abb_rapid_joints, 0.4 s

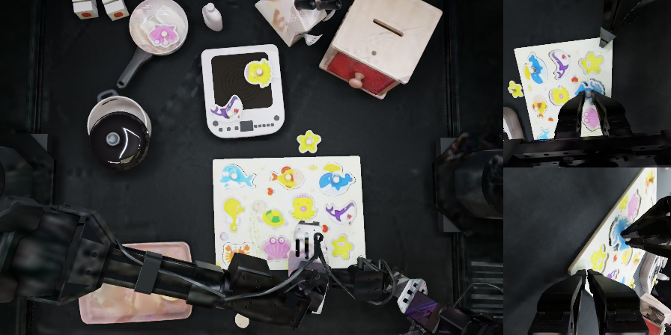R joints 66 12 50 -62 56 60, -152 -228 24, 39 63 -67, 36 57 74, 0. L joints -17 49 -34 19 59 -23, -124 -131 33, 19 -34 -92, -98 -3 -19, 10. Camera -12 3 677, 7 -2 -100, 1 -100 2
T_ROB_R: MoveAbsJ [65.9,11.7,50.4,-61.6,56.4,59.6], vmax, fine, tool0;
T_ROB_R: g_MoveTo 0.0;
T_ROB_L: MoveAbsJ [-17.1,49.2,-33.7,18.6,59.2,-22.8], vmax, fine, tool0;
T_ROB_L: g_MoveTo 9.8;

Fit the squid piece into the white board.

T_ROB_R: MoveAbsJ [65.7,12.3,50.6,-60.2,55.5,58.9], vmax, fine, tool0;
T_ROB_L: MoveAbsJ [-17.3,50.2,-35.3,18.7,59.5,-22.7], vmax, fine, tool0;
T_ROB_L: g_MoveTo 0.0;
